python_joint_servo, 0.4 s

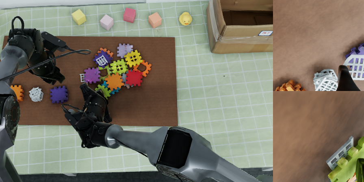R joints 70 145 -104 -61 52 -12, 334 138 32, 72 -1 -69, 61 49 63, 0. L joints 0 115 -76 -1 57 31, 370 287 82, -4 1 -100, -54 -84 1, 30. Camera -3 24 971, 34 -1 -94, -2 -100 0
right.servo_j([1.216, 2.536, -1.818, -1.061, 0.910, -0.206])
right.gripper.move(0.000)
left.servo_j([-0.007, 1.999, -1.330, -0.009, 0.988, 0.547])
left.gripper.move(0.030)

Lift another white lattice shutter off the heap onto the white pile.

right.servo_j([1.213, 2.547, -1.826, -1.026, 0.913, -0.236])
left.servo_j([0.150, 1.937, -1.137, -0.027, 0.853, 0.540])
left.gripper.move(0.019)
